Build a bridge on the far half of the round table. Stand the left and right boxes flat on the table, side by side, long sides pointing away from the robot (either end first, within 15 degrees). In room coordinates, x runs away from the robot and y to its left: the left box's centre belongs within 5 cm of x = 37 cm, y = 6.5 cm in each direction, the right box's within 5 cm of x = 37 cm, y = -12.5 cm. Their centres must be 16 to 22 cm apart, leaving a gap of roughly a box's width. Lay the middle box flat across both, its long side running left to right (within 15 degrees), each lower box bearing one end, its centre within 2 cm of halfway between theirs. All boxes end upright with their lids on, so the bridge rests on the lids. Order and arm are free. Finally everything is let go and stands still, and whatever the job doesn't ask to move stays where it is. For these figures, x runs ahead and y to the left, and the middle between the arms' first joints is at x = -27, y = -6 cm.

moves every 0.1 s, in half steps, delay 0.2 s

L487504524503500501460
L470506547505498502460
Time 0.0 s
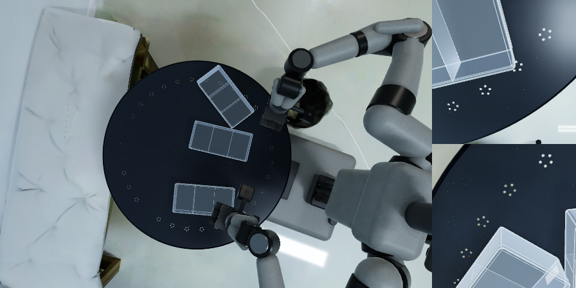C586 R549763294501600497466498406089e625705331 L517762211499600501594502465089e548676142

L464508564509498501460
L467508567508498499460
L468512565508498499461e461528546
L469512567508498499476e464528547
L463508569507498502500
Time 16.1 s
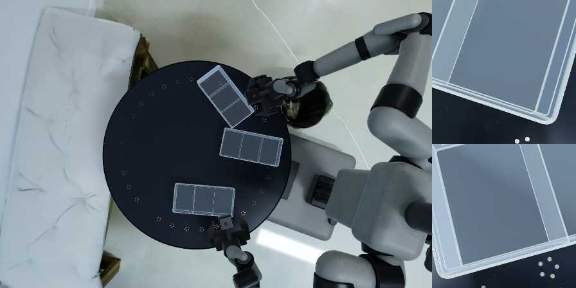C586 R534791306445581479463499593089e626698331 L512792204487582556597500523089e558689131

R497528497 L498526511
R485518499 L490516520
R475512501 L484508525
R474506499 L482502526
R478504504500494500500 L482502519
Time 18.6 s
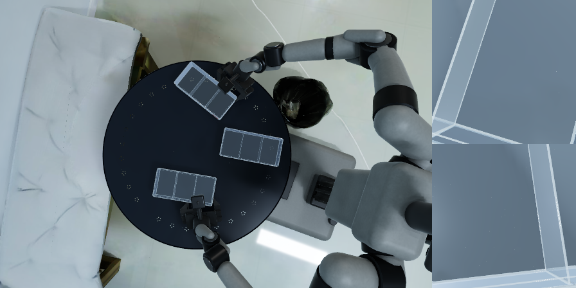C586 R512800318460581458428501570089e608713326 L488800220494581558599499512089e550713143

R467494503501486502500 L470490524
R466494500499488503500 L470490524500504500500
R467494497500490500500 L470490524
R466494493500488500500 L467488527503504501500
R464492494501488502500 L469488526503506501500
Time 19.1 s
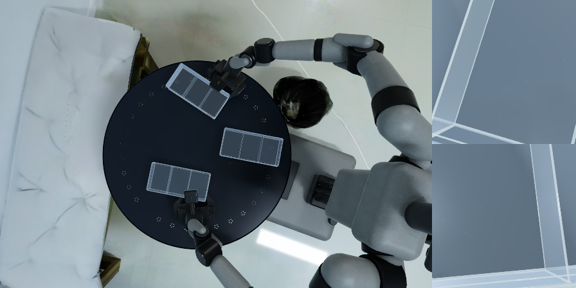C586 R506800319464581454422501563089e601715323 L483800223495582558600499509089e547715148

R466494495499490503500 L471490525
R469494492499494503500 L472488527501504502500
R470496487 L470486530503506501500
R470494483500496500500 L469486531503506501500
R469494484 L469486531
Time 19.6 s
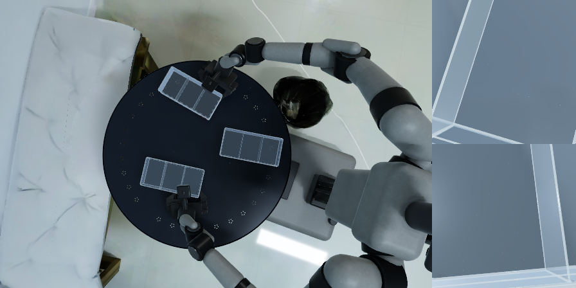C586 R499799318466581452418500558089e593717319 L477801227497582557600499506089e544718154

R471494485 L473486531503504501500
R473494484 L475486530503506501500
R476496481 L472486529503506501500
R474496482 L471486532
R476496481 L472486534503504501500
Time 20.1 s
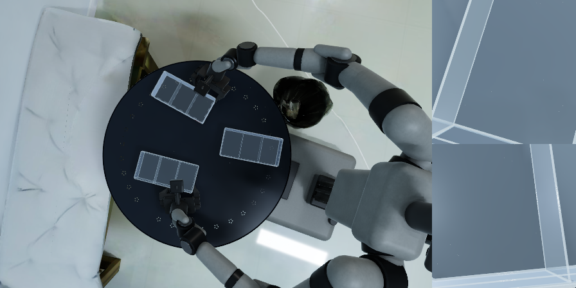C586 R492799314467581451417500556089e587718315 L471801232499582557600499503089e540720162

R476496481 L474486533503506501500
R479496482 L472486534503506501500
R482496485 L477486530
R482498485 L479484531503506501500
R483498487 L479484529503506501500
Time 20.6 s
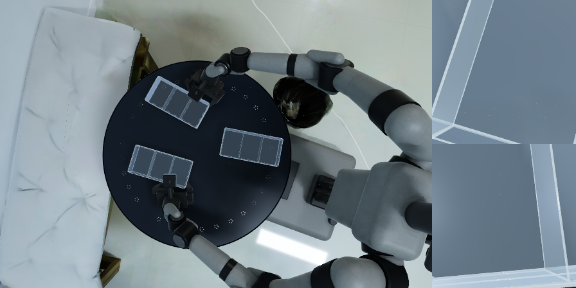C586 R487799310467580451417500556089e582718312 L465801236501582557600499500089e537720170

R484498485e492508490 L478486527
R486498486e497510491 L482486528
R505500496 L493486511503504501500
R524502502 L504484494
R531500510499502498500 L508486482
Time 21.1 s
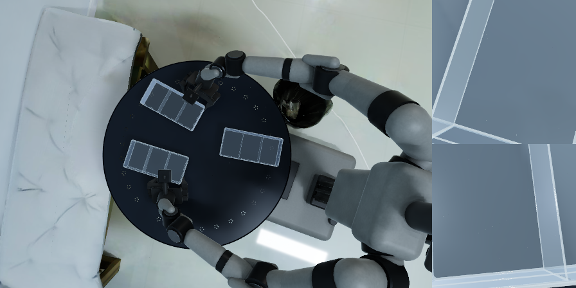C586 R484798308466581452417499556089e581719310 L462801239501582558600499498089e535720175

R528508518 L505492483
R519498510 L507490489
R510482503 L506476500
R506472498 L500464500
R506478506 L499470496
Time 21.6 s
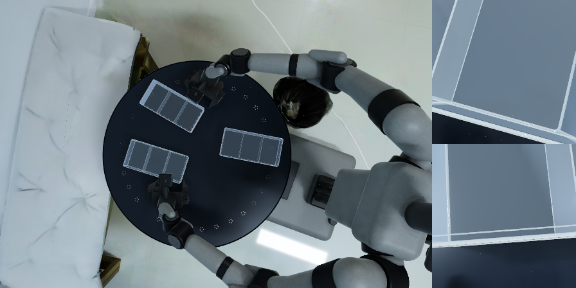C586 R488796309466581451418500557089e586719313 L463797237502581559600500497089e536719171

R505476509 L497468497
R502472506 L496464501
R501468502 L495458504
R501470502 L494458502
R503474503 L494464502
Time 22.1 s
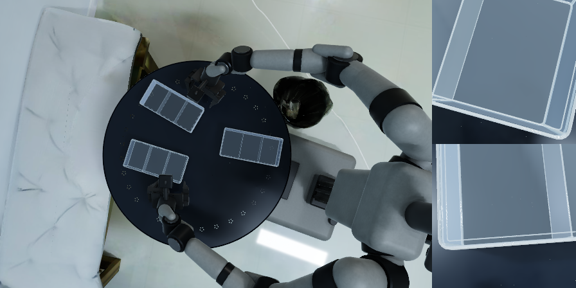C586 R489790309466580451418500557089e588717317 L464791236502581559600500497089e536716166

R503484503 L496476501
R503496503 L497488503
L499492504
L499492503
L499494504
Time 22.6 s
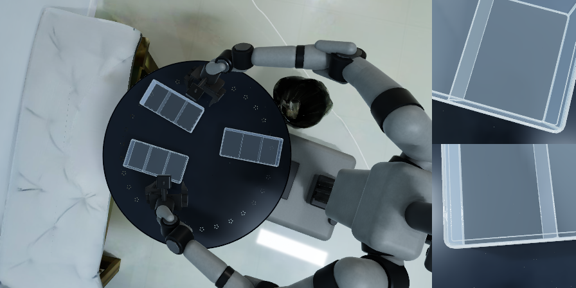C586 R488786310466581452418499557089e590715318 L463787236502581559600500497089e536714165

L499492503
L499492504
L499494504
hold
hold
hold
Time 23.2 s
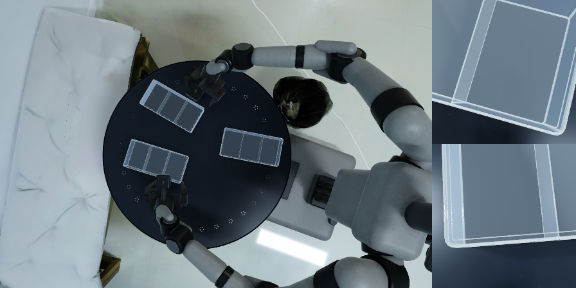C586 R488786310466581452418500557089e590715318 L463786236501581559600500497089e536714164

L526498512496502499460
L549496525494504500460
L561490533492508503460
L557490528492506503460
L557494522490504502471
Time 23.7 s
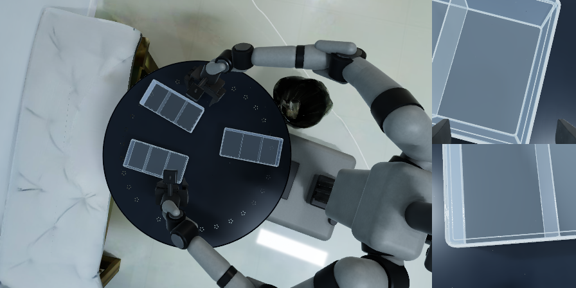C586 R489786310466581452418500557089e590715318 L472785241504583556600499493039e537713162

L556492526491504503486
L556490531492506503500
L556490531492506503500
L554494527492504503500
L558494530492506503500
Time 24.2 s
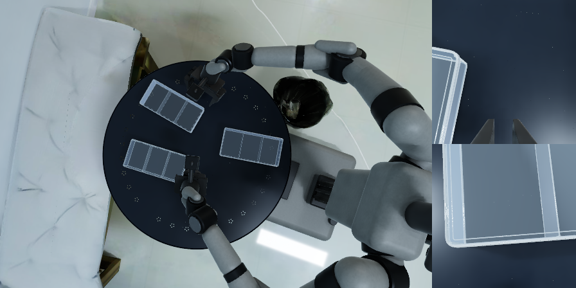C586 R489786310466581452418500557089e590715318 L488784248507587548599499488009e537711161

L558494530492506501500
L559492534492506503500
L559490540493506505500
L559492540493506505500
L557494539492506503500
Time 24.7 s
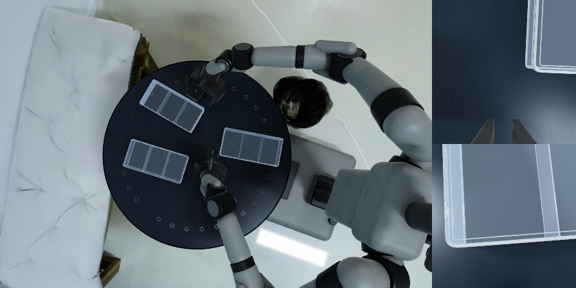C586 R489786310466581452418500557089e590715318 L504784255509591540599497484009e537711163

L557494539494508502500
L559494540495508504500
L559494540493506505500
L560496542495506504500
L559494545495508504500
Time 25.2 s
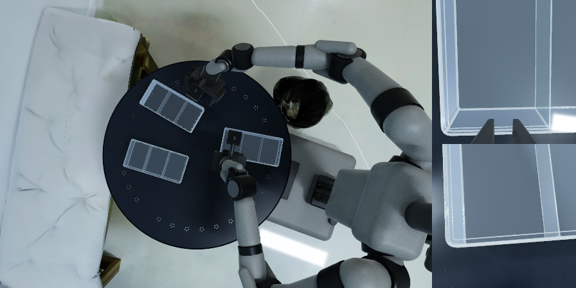C586 R489786310466581452418500557089e590715318 L520784262511594532598496479009e536713170

L559496540494508502500
L562498541494508502500
L557498541493506505500
L559500540492506503500
L559504540494506502500
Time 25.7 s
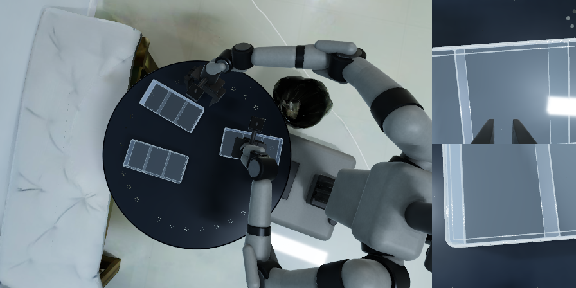C586 R489786310466581452418500557089e590715318 L536784271512596525596495473009e536717181

L560504538494506502500
L560506536494506502500
L550506533496504501500
L537504527496504501500
L521504516e503500525
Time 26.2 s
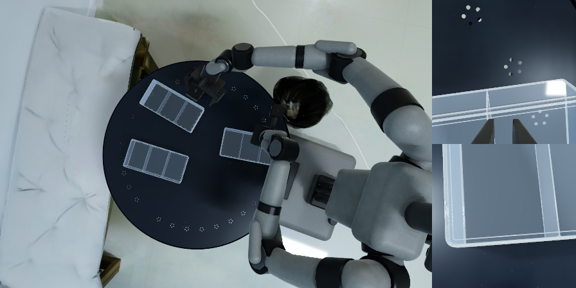C586 R489786310466581452418500557089e590715318 L550784279512597518595494468009e537721193

L517502513
L516502514499500503500
L518502515
L517504513498502501500
L512504509e500494517
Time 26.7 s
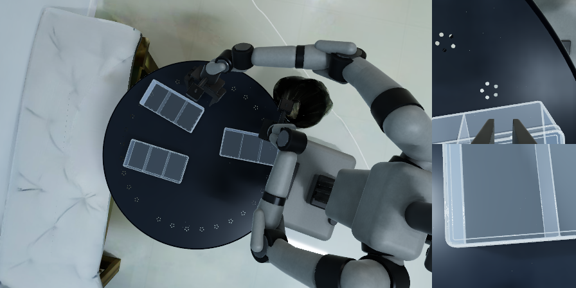C586 R489786310466581452418500557089e590715318 L555785282513598516594493467009e539722199

L510504509
L506500511
L507500512501502502500
L509502512
L505502509
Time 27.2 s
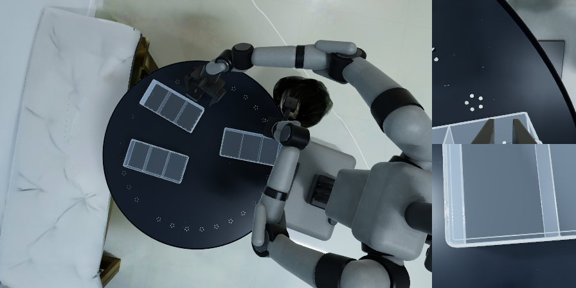C586 R489786310466581452418500557089e590715318 L558785282513598514594492467009e539723202

L500500506
hold
Le497494503
Le497494503
hold
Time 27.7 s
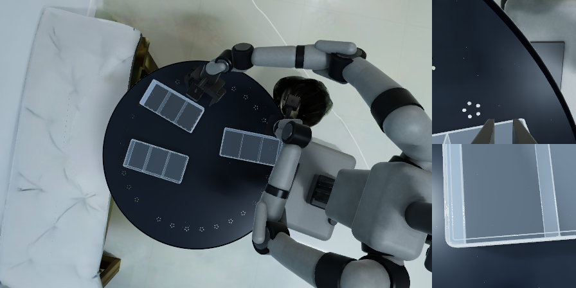C586 R489786310466581452418500557089e590715318 L559786283512598514594493466009e540723203

L498496505
L503496503
hold
hold
hold
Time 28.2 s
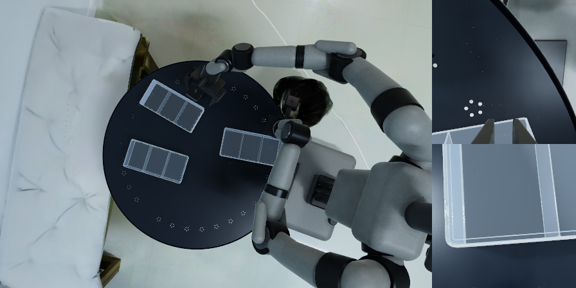C586 R489786310466581452418500557089e590715318 L559786283513598513594493466009e539722203

hold
hold
L498528501
L499554503
L497562491
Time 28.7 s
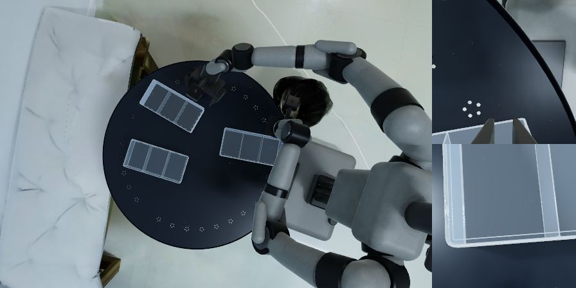C586 R489786310466581452418500557089e590715318 L559786284513598514594493466009e539722203

L501550485
L501526478
L497516467499498503500
L499510456e492496465
L506506451499498503500e492496460
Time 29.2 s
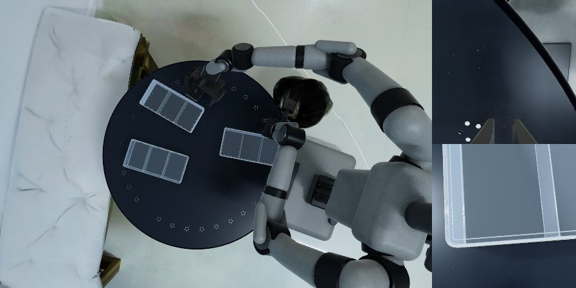C586 R489786310466581452418500557089e590715318 L558796282512598515594494466009e540724201

L500508436499498504500
L494506430500496506500
L495508421498496507500
L495510417498494505500
L489510417498494505500
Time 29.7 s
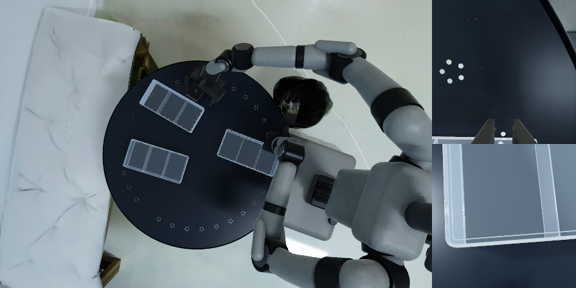C586 R489786310466581452418500557089e590715318 L557795269506598518595500468009e539723188

L481512418498494505500e492466431
L476510422500496506500e490456436
L466506419498496507500
L454506421496494508500
L453506423496494508500
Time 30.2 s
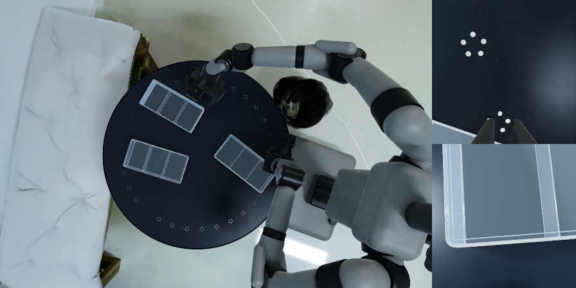C586 R489786310466581452418500557089e590715318 L554796252502598520596504471009e539717172

L450504431499496509500
L450504433498496507500
L445504437498496507500
L442502440498496507500
L440502445498496507500
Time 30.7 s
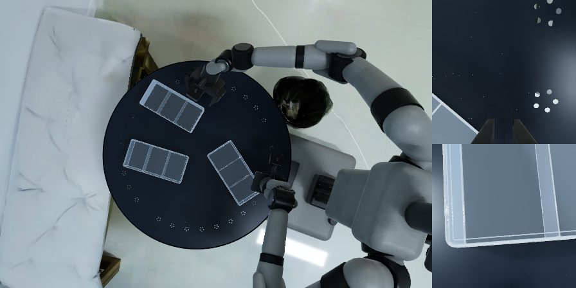C586 R489786310466581452418500557089e590715318 L543796239495598521596510474009e539707161

L437502448498496507500
L434504452496494508500
L432504452496494508500
L438502463498496507500
L440500469500496506500
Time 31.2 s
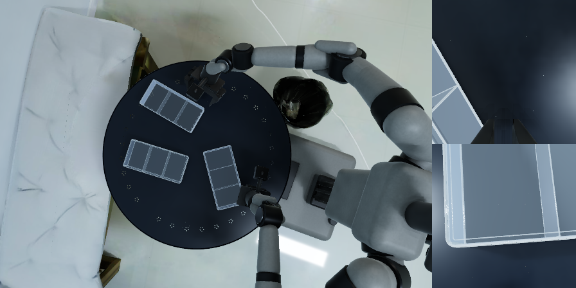C586 R489786310466581452418500557089e590715318 L529796228489597521596516477009e540697154

L453500475
L460502478499498504500
L468502482
L473502484
L491500486499498503500
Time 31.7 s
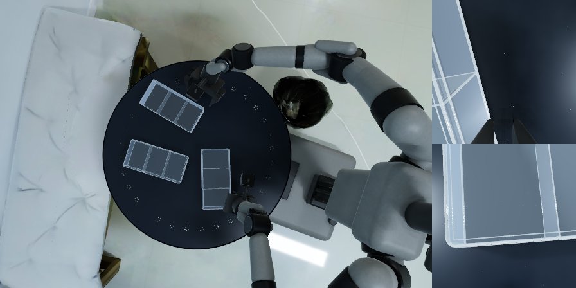C586 R489786310466581452418500557089e590715318 L519796224485596522596519479009e541694151

L506500487
L519488489
L528476494
L520456491
L501436491
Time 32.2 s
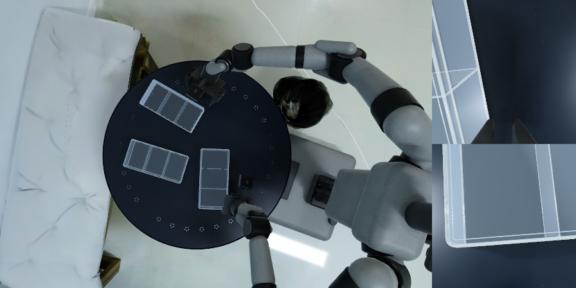C586 R489786310466581452418500557089e590715318 L519795223484596523596521480009e541692150

L494456489
L497486491
L502504489
L502506489
L502506489
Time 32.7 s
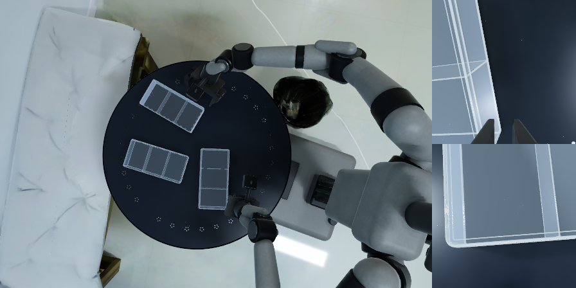C586 R489786310466581452418500557089e590715318 L519785223482596524595523480009e543686148

L502504493
L502504495
L502504495
L501502497
hold
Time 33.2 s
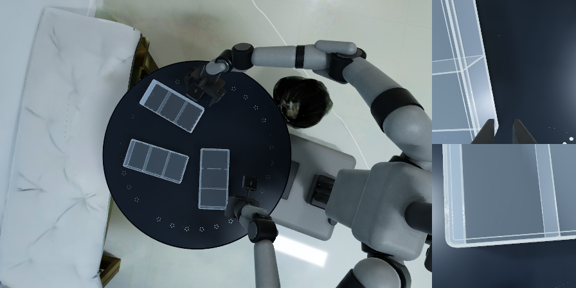C586 R489786310466581452418500557089e590715318 L520785222483596522595522480009e543686148

hold
hold
R504496488501496504460 L495498498503500501500
R507494478505490507460 L489496493506500504500
R511496473505488509460 L486496490506500506500
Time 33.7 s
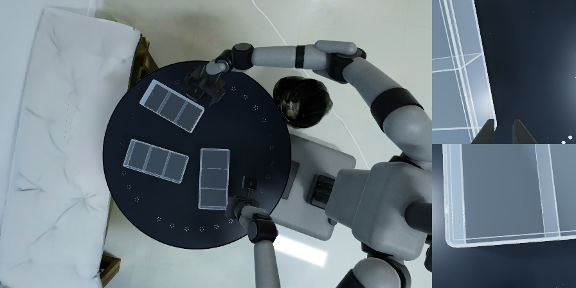C586 R489785309466581452417499556075e590715319 L520786222483596522596522480009e543685147

R514500474505490509460 L484494491508500505500
R512500481505492507472 L486494497508500505500
R512500481503492508487 L483494493506500506500
R511500477503490509500 L483494495509500507500
R514502474505488509500 L480494492509500507500
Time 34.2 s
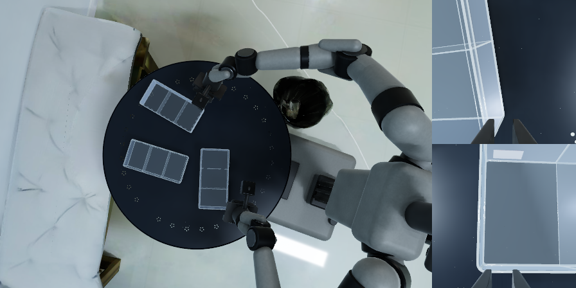C586 R490783303465580452413492549010e594714320 L518785219481595526595524481009e545684145

R513502472505488509500 L479496489509500507500
R511502479505490509500 L480496492509500507500
R511502479505492509500 L483494493509500507500
R515504476505490509500 L482494496509500507500
R513504472506488511500 L478494493510500509500
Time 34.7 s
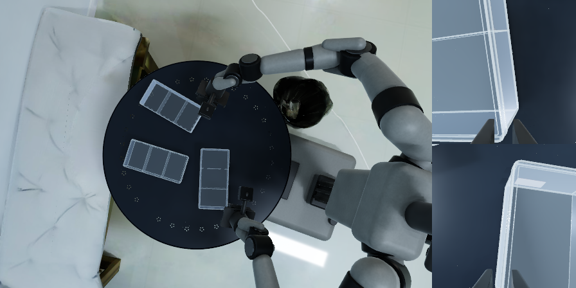C586 R493782296463579451410482540010e597714322 L515785216477592532594529483009e548682142

R512504474506488511500 L478494493510500509500
R513504478505490509500 L480494492509498507500
R513504476505490507500 L479494495509498507500
R512504474505490509500 L479494495509500507500
R511504473506488511500 L480496492509500507500
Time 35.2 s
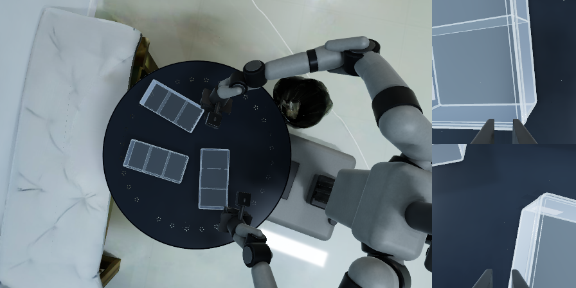C586 R495782289461578451408474531010e600714323 L511784214473588538593535487009e550681140

R513506472506488511500 L480496490509500507500
R513506476505490507500 L483496493509500507500
R513506476505490507500 L483496493507500508500
R511506477505490509500 L482496496507500508500
R511508477505492509500 L482496496509500507500
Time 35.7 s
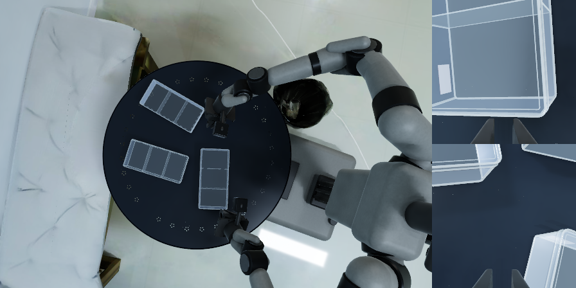C586 R497782283460577451408466521010e601715323 L508785212469585543591539489009e551681139

R511508477503492508500 L483496495508500505500
R510506480503492508500 L485496495506500506500
R508506482502492506500 L486496497506500506500
R508506487501494504500 L489496500506500504500
R506506487504494505500 L489496498506500504500
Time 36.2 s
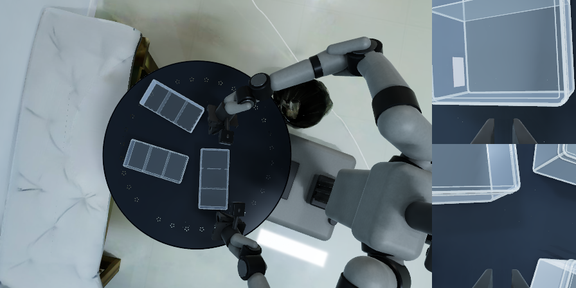C586 R499783278459576450409460513010e602715323 L505785210466581547590542491009e552681138

R505504485504494505500 L487494500506502506500
R507504485501494504500 L487496498505502507500
R506504487501496504500 L489496500504500505500
R506504487501496504500 L490494502506500504500
R508506487501496504500 L490494502506500504500
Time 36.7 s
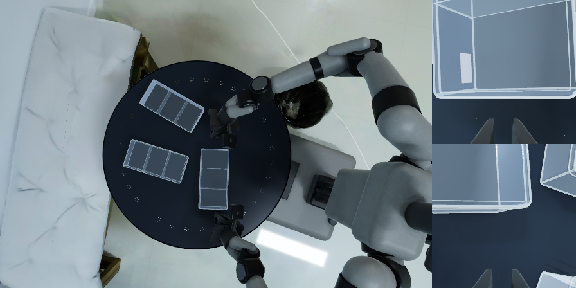C586 R500783276458576450410457509010e602715323 L504785209465580549589544492009e552682138

R505506492501496504500 L491496499
R507506489501496504500 L492496501
R505506490501496504500 L490494502506500504500
R506506487501496504500 L489494500506500504500
R506504487501496504500 L491496499504500505500
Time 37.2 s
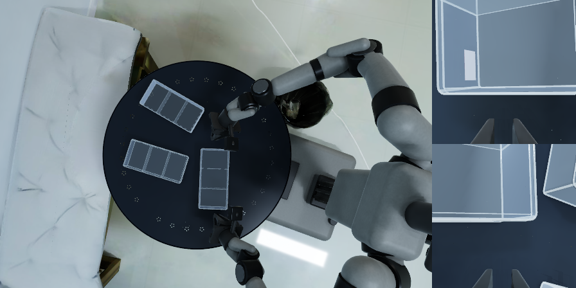C586 R501784273458576450411454506010e602716322 L503785208464578551589545493009e552682138

R506504487501494504500 L492496501504500505500
R506504487501494504500 L490494502506502504500
R505504490 L490494502506502504500
R505506492 L492496501
R502504495e506510498 L495494504
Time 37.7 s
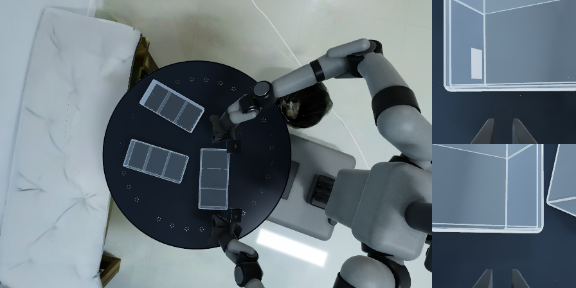C586 R502784271458575450412452502010e603716322 L501786208463576553588547495009e552683138

R501504497 L495494504
L496492506
L496492506
L495494504
L497496503
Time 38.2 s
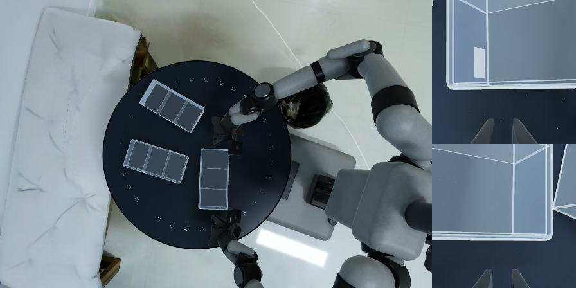C586 R502785270458575449412452502010e603717322 L501786207462576553588548495009e552683138

hold
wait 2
R500512500 L500510500
R500524500 L498522501
R502530499 L499532498
R502532499 L502534506
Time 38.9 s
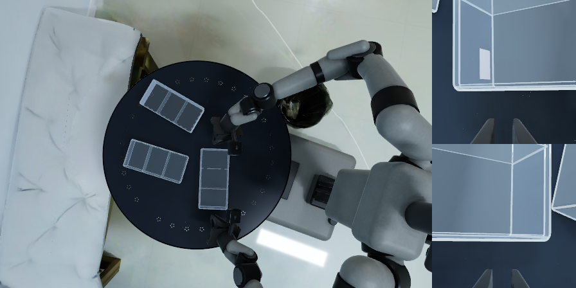C586 R502786270458575449412452501010e603718321 L500786207461575554587549495009e552683138

R497524499 L502526506
R495524498 L499528504
R495526498 L499530504
R497528499 L500534506
R499522498 L505524507
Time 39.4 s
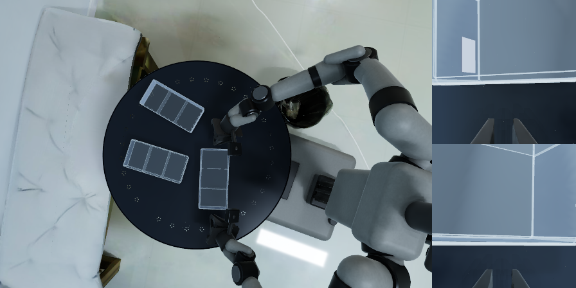C586 R502793270458576449412452501010e602722319 L499793207461575553587549495009e550688139

R498514488 L504518516
R494510479 L501516525
R497508474 L502512529e499528503
R499506479 L503508525e502522499
R503504478 L510508522
